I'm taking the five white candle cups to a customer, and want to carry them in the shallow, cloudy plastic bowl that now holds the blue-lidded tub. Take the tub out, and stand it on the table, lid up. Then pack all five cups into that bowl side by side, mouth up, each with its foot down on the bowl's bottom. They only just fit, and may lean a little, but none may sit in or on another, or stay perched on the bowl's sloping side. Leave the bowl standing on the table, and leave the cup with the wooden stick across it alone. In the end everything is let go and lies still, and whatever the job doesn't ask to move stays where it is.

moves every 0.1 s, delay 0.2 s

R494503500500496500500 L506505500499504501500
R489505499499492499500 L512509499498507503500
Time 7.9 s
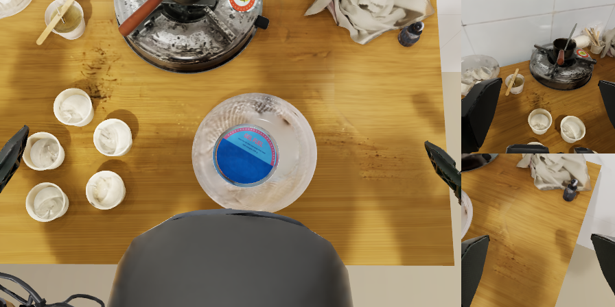C580 R567653281467559573592501540082e559641213 L435633282541527587590500457082e443646218

R475511498499483498500 L527519499496515507500
R464515498498476497500e510493493 L539527498495522509500e497495482
R451521497498467496500e513491496 L552536498493530512500e493493483
R443524497498462496500 L561540498493535513500
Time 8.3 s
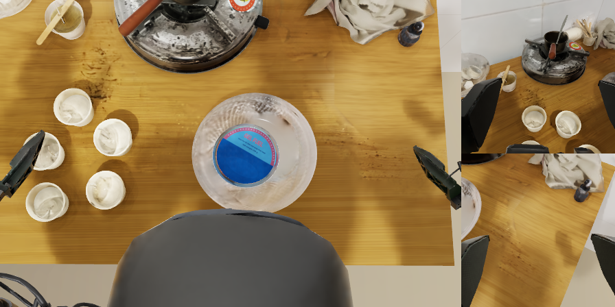C580 R562655280460561568587501550082e559640213 L440638281549532581585502448082e443646217

R438526497498459497500 L566541499493538514500
R439526496497459496500 L565545496492538515500
R442527494497459495500e509494530 L564546495491538515500e484493526
R444528492497460494500e506493536 L563548494490537515500e487493536
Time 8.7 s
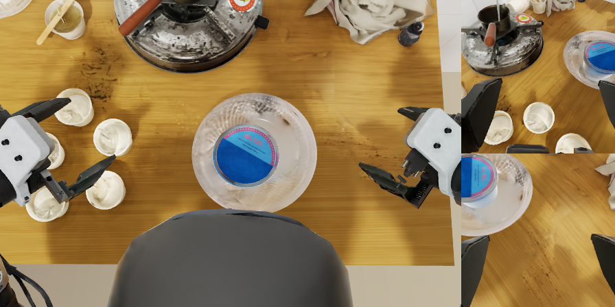C580 R541664280435565539551499586082e563638217 L462654280571551548552507415082e440643216

R453525492497466495500 L557545493490533514500
R457520492497472498500 L552541493491529512500
R475514494497482498500 L536531493493522509500
R485509496498488498500e501494516 L525523494495516507500
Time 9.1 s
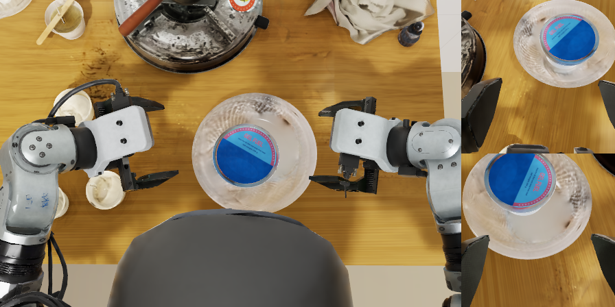C580 R523672279429570508512500599082e564637227 L483668279574567512513503401082e438642227

R494504499500495499500e504494509 L512512496497508503500
R496500501 L506504499500504501500e499497507
R496497502 L502498502e497496504
R498497503 L502496503
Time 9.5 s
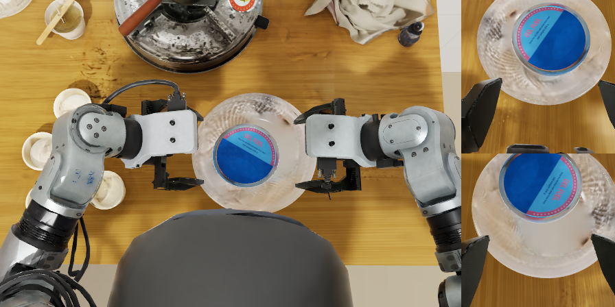C580 R521675277431572500501502600082e564636232 L488675277570571499500499400082e440643234

R499496503 L503495503
R499496503 L502495504
R499497503 L501496503
R499497503 L501497503
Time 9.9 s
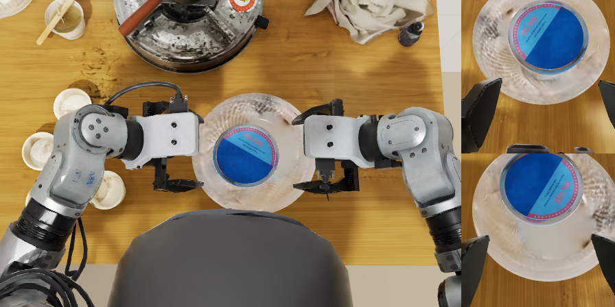C580 R520675277430571499501502600082e563636232 L488675277570572498499499400082e439642235

R500498502 L500498501
hold
hold
hold
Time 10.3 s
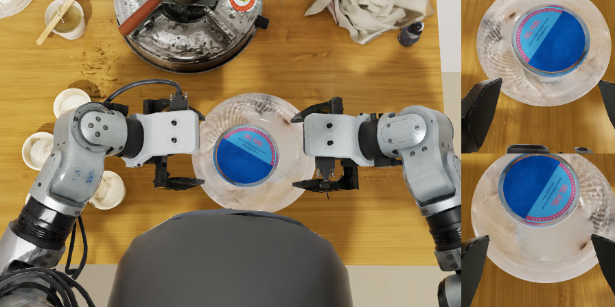C580 R520675277430571500501501600082e563636232 L489674278570571499499500400082e439642235

hold
R497504500 L502504500
R495508500 L505509499
R488518500 L511519498
R484527500 L515527497
R481530499 L517531496
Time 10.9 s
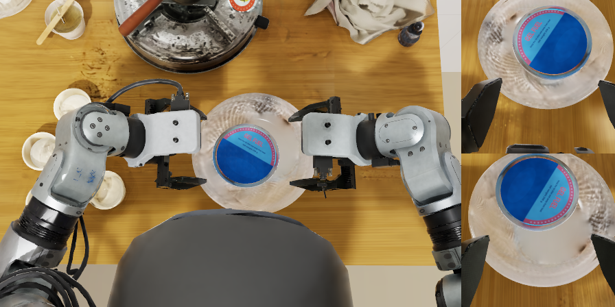C580 R518676278429570501502501600082e562637232 L490675278571570500499500400082e440642235

R481531498 L518530497
R482525498 L517524498
R483521498 L516519498
R487514497 L512513498
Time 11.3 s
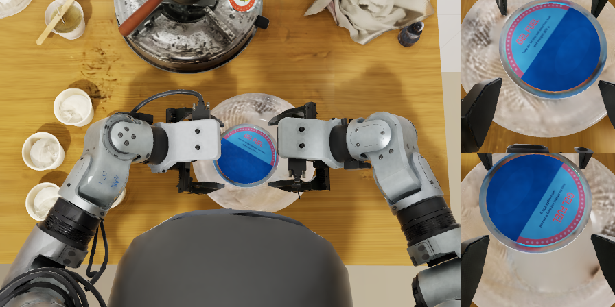C580 R511685278428570501503501600082e557640234 L497685277571570500500500400082e445645235

R490510497 L508509498
R495506498 L504505498
R497504498 L503503498
R498503498 L502502498
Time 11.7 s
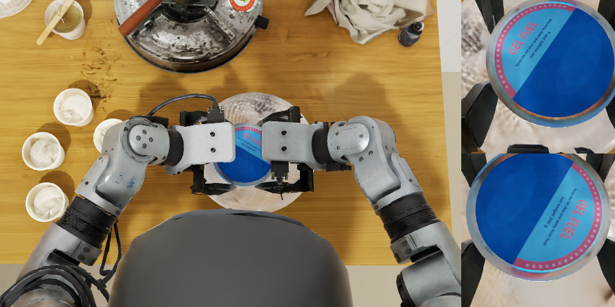C580 R508688278429570501503501600082e554641235 L499688277571570500500500400082e447646236

R498502498 L502502498
R498502498 L502502498
R498502498 L502502498
R498501498 L502501498
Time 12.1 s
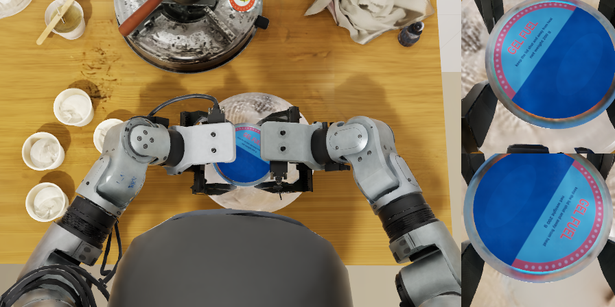C580 R507689278429570501503501600082e554641236 L500688277571571500500500400082e448646236

hold
hold
hold
hold
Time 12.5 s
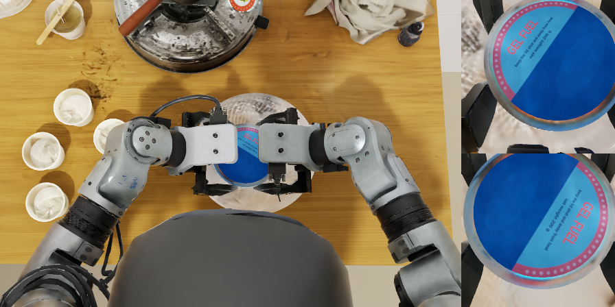C580 R507689278430571500502501600082e554641236 L500688277570571500499500400082e448646236

R499500500500500500478 L500500500500500500478
R500500500500500500478 L500500500500500500478
R500500502500500500483 L500500499499500500481
R500499501500500500483 L500500499499500500481
R500500501500500500483 L500500499499500500481
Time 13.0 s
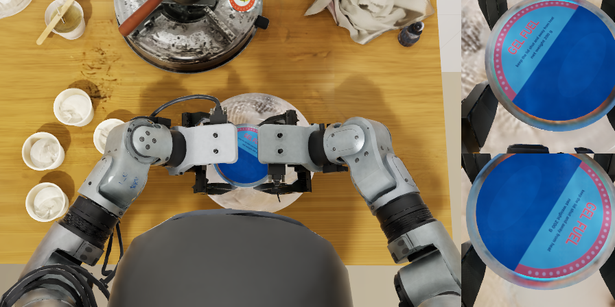C580 R507689277430571499501502600078e554641236 L500688277570571500500501400080e448646236

R500495501 L500495499
R500491501 L500491499
R501480501 L501480500
R501472501 L502473500
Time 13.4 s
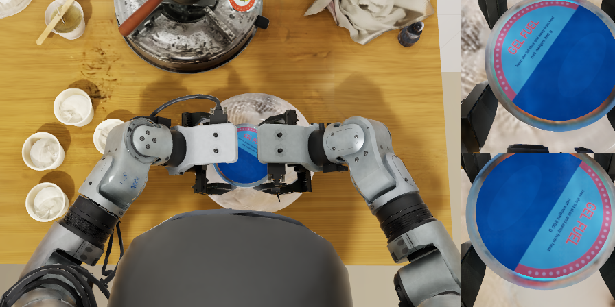C580 R507688277430572499501502600078e554641235 L500688277570572500500500400080e448646236

R507470498501502501490 L507471496500501500490
R511472495500503501490 L512472494500502500490
R521480490500505501490 L522481488500504499490
R528488486500506501490 L528489485501506499490
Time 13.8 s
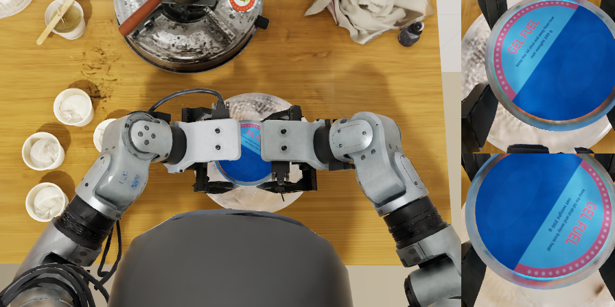C580 R509680276430572500502502600078e558640232 L502679276569572499499500400080e448646237

R533494483500507501490 L534496481501507500490
R534495483501507501490 L536497482501507500490
R536496483501507500490 L537498481501507500490
R536496483502507501490 L537499481501507500490
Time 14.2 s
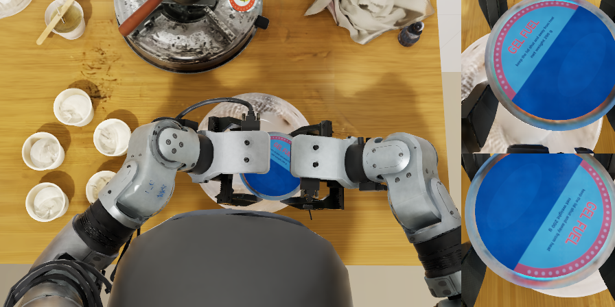C580 R519678270430572504509503600078e564637223 L512677270569572493492499400079e452647238

R536497483502507501490 L537500480502507500490
R536497482501507501490 L538500480501507500490
R535498483501507501490e512482475 L537501481501507499490
R535498483501507501490e510482478 L536502481501507500490
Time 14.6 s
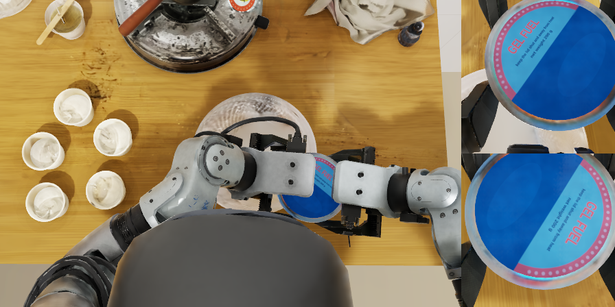C580 R530678263431572509516502599078e568634214 L523677264569572489485499401079e459648239

R529504486501506501490 L529509484501506500490
R523509489501505502490 L523515488501505500490
R515518494501503501490 L514523493501503499490
R509523496 L508528495
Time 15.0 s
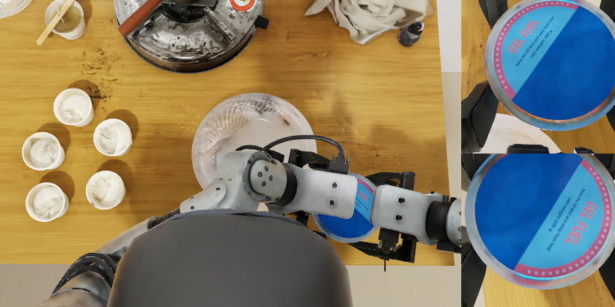C580 R541679257433572514523502597078e570629207 L534678258568572484478499403079e467648239

R504524497 L503527497
R502522497 L501524497
R502514497 L500516497
R502509497 L501510497
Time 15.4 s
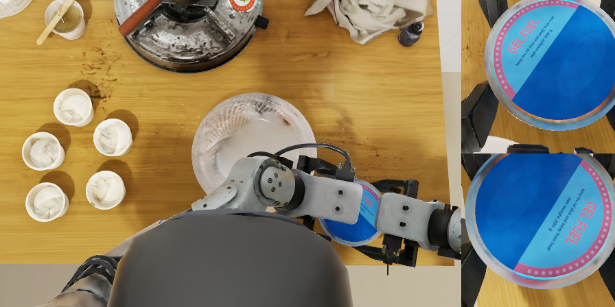C580 R544688256432572516525501597078e569632208 L536687258568571483476501403079e469648238

R502503497 L501505497
R502501497 L501503497
R502500497 L501501497
R502500497 L500501498
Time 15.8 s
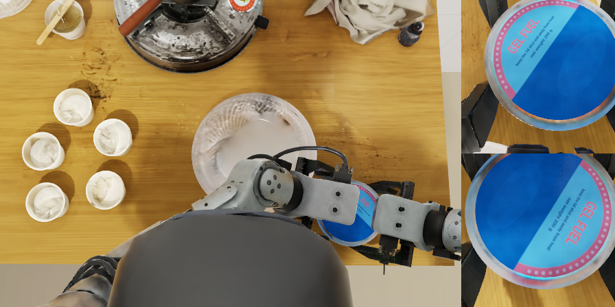C580 R544690256432572517525501597078e568633209 L536689257568571483476501403079e469648238

R502500497 L500501498
R501500498 L501501498
R501500498 L500501498
R501500498 L500501498
hold
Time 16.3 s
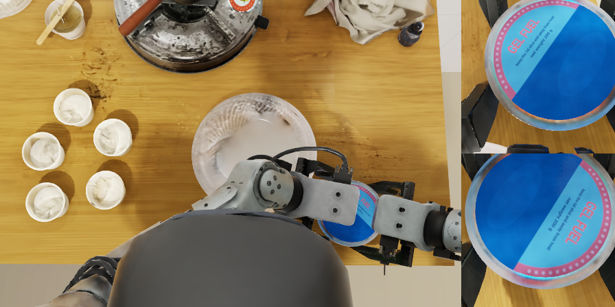C580 R544690256432572516525501597077e568633209 L537689257568571484476501403079e469648238

hold
hold
hold
R500500501500501501514 L499501500500500501514
R500500500500501501506
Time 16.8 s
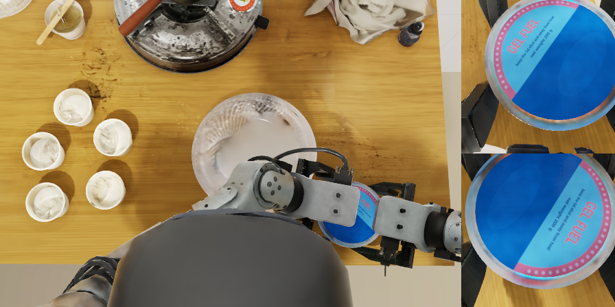C580 R544690255432572516525501597077e568633209 L537689257568571483476501403079e469648238

hold
L501498502
L501498502
L501498502
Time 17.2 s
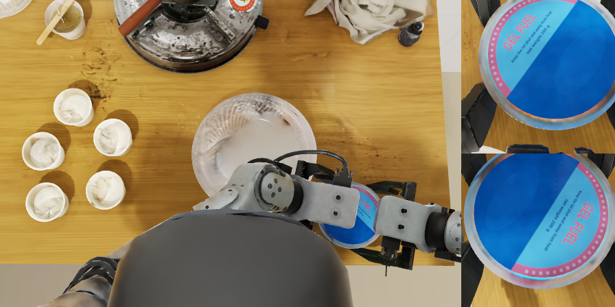C580 R544690255431571517525502597081e568633209 L536690256567572483476499403081e469649238

R504499499 L498496503
R507497498 L495494503
R514490496 L488488505
R520484495 L482483507
R523474496 L477474508
R523466497501501500500 L475467509
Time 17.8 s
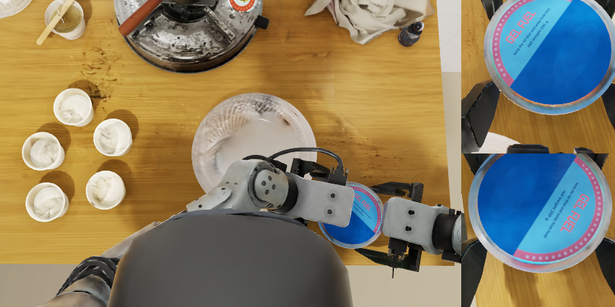C580 R547688255432571517526502597082e569631208 L533688257567572482475499403081e466648238

R522459500501508499500 L467469512502501503500
R521456505501516498500 L459473516503502506500
R517457510500523498500 L448484521505504509500
R515460515501527497500 L440492524506505511500
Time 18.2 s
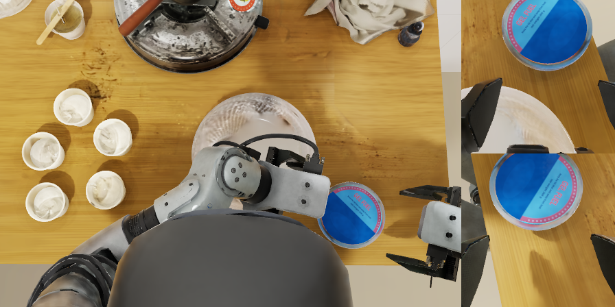C580 R555677253434572520531502595082e573624204 L523679260565574481473499404081e458647240

R511470514501522497500 L435498526506507513500
R509479511501516498500 L436497526506508512500
R506488507501508499500 L435499527506507513500
R503494503500504499500 L434500528507506513500e465468507
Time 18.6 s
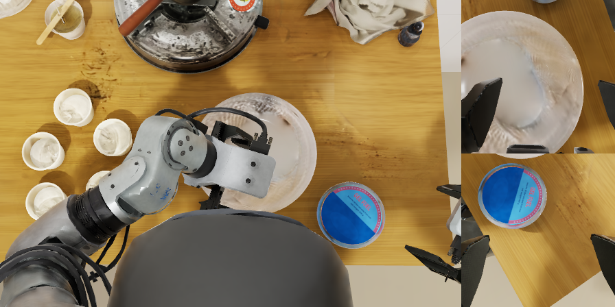C580 R560666255444574536555501583082e574616196 L501677267551584482466501406081e445641244

R502498501 L434500529507507513500e469466507
L433501527506507513500
L438502524505507512500
L438501525506506512500
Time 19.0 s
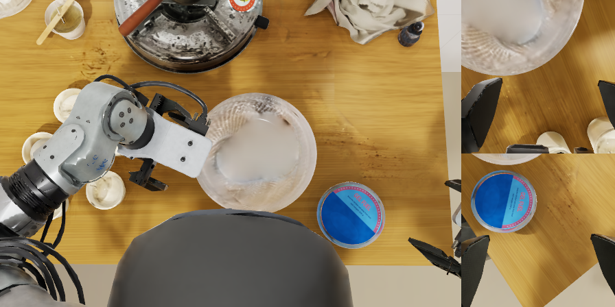C580 R561664256446575539560501580082e574615195 L477678276533593484456500410081e434631246

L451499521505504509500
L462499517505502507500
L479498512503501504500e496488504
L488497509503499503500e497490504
